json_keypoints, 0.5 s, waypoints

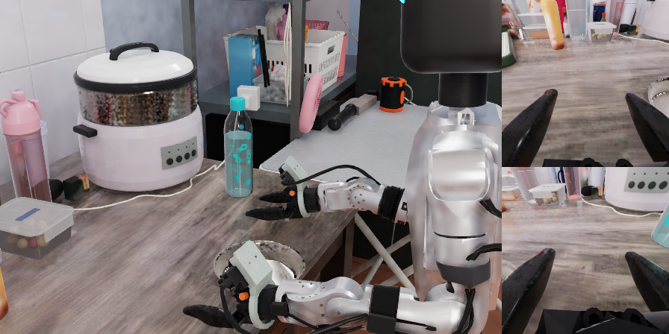R 353 -178 70, 97 2 -23, 0 -100 -8, 78. L 332 157 78, 95 -20 -23, -21 -98 -3, 78. Camera 49 831 597, 28 -88 -39, -95 -30 -1
{"right": {"points": [235.9, -180.6, 97.4, 352.5, -129.2, 73.6, 352.7, -226.8, 65.6]}, "left": {"points": [217.8, 180.8, 105.5, 321.7, 109.0, 76.4, 342.4, 204.7, 79.3]}}

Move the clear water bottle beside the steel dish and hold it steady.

{"right": {"points": [246.8, -213.5, 132.7, 370.5, -183.2, 108.7, 354.5, -279.8, 104.5]}}
